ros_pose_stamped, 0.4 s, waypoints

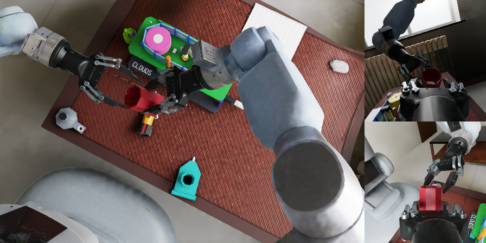R 392 -7 210, -52 60 -61, 83 52 -20, 52. L 391 22 233, -1 -99 -13, -95 5 -29, 67. Camera 266 -169 1118, 13 7 -99, 45 -89 0
right_pose: {position: {x: 0.3922, y: -0.0066, z: 0.2104}, orientation: {x: -0.475, y: -0.762, z: -0.129, w: 0.421}}
right_gripper: {position: 0.0520}
left_pose: {position: {x: 0.3915, y: 0.0216, z: 0.2332}, orientation: {x: 0.441, y: -0.607, z: 0.529, w: 0.396}}
left_gripper: {position: 0.0666}

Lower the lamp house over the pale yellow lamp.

right_pose: {position: {x: 0.3920, y: -0.0065, z: 0.2105}, orientation: {x: -0.475, y: -0.762, z: -0.129, w: 0.420}}
right_gripper: {position: 0.0106}
left_pose: {position: {x: 0.3887, y: 0.0093, z: 0.2310}, orientation: {x: 0.440, y: -0.608, z: 0.527, w: 0.399}}
left_gripper: {position: 0.0672}
